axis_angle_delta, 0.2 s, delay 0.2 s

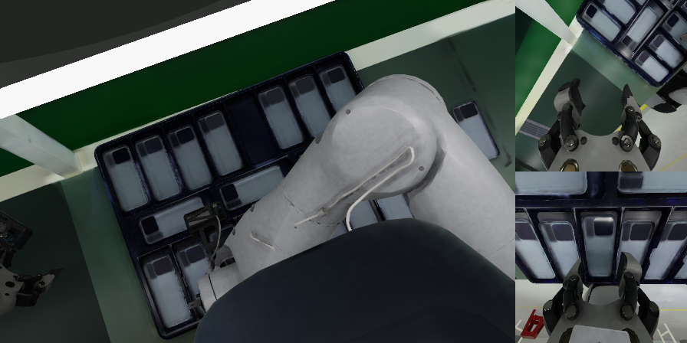R 223 53 65, 20 1 -98, 4 -100 0, 61. L 334 341 205, 32 -38 -87, -77 -64 -1, 68. Camera 193 19 1003, 18 -7 -98, -37 -93 0

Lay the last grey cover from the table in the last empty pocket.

right position: 0.8 -5.0 2.6; rotation: 0.48 -0.88 -0.04 0.3; gripper: 6.0
left gripper: 6.8
